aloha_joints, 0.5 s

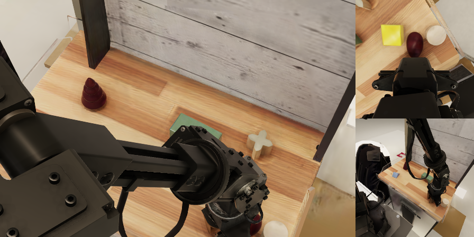R joints -26 9 45 3 34 9, 216 -99 21, 2 -1 -100, -60 -80 -1, 11. Camera 11 -144 601, 47 23 -85, 44 -90 0
[-0.451, 0.154, 0.794, 0.053, 0.598, 0.150, 0.21]

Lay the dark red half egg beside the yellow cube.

[-0.467, 0.231, 0.680, 0.035, 0.663, 0.133, 0.19]
